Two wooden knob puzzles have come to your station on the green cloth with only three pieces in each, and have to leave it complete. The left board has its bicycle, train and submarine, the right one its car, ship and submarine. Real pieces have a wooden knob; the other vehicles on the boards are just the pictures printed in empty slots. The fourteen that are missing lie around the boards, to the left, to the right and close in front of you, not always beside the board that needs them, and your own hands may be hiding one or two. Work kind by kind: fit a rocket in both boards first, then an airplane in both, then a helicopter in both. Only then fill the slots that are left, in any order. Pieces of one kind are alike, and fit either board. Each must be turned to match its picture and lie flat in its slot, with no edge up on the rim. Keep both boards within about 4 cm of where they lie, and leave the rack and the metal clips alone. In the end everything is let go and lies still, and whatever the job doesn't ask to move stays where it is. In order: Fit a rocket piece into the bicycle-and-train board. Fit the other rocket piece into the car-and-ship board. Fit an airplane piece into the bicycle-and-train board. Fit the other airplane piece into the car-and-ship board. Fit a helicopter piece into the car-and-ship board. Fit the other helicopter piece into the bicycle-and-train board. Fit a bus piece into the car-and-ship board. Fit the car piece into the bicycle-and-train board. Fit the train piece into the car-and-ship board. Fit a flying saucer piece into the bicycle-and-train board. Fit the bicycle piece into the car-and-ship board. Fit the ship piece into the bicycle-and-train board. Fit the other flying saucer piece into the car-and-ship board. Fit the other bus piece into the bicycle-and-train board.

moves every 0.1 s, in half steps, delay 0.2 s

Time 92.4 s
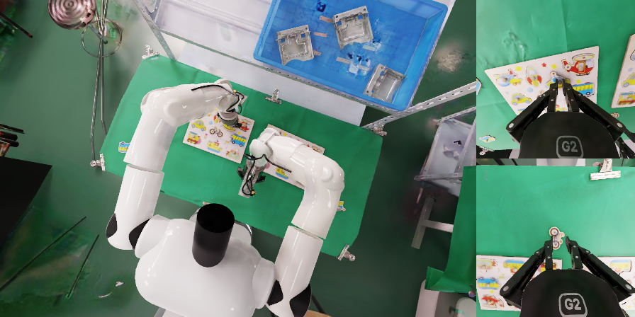C584 R502800251490596476406499535030e549673253 L484804315501600501586500449011e446668294

hold
hold
hold
hold
hold
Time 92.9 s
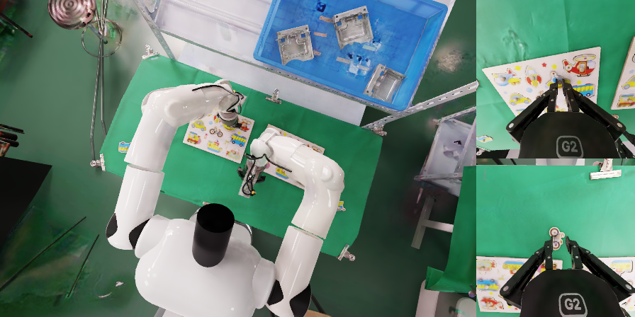C584 R503801251490596475406499535030e550674253 L483804315501600501587500450011e446668294

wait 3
L498502501501502502490
L500504500
L500506500
L499508498
L497508499
L499506498
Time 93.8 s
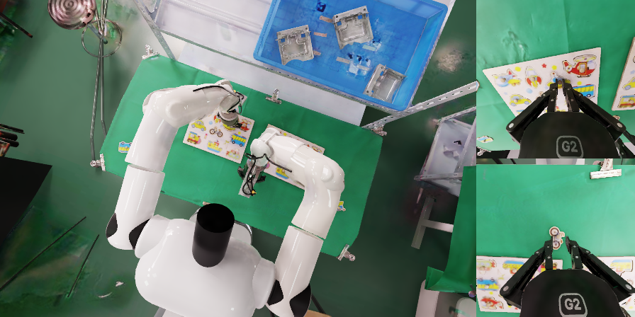C584 R503801251490596476406499535030e550674253 L484805315500600501587500450011e447669294

hold
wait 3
R497510493 L499500498500502500521
R496520484 L499500498500500500521
R494524485 L499498498500500500518
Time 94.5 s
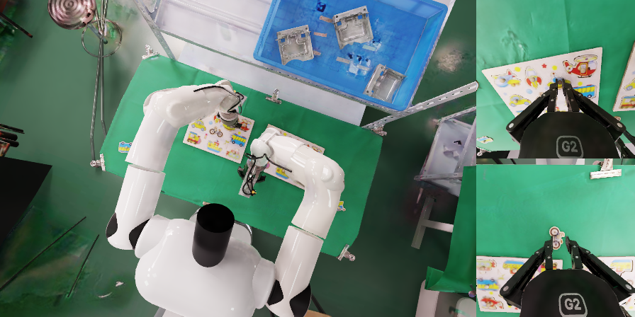C584 R503801251490596476406499535030e550674253 L483806315500600501586501450011e447669294

R495524493498502501500 L501494502500500500505
R497518499500502500492 L501482502
R497514497500500500492 L500472500500496500500
R495506498500500500471 L489466504499492498500
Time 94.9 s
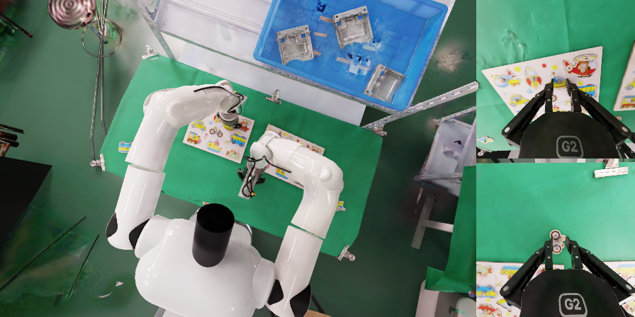C584 R503805249490596475407499536030e550676253 L483805315500600501586501449030e446669294

R496504500500500500476 L476464510499492498500
R496502501500500500486 L461472520500490500500
R496502501501500502490 L459482521500490500500
R498490501500506500490 L452490521500490500500
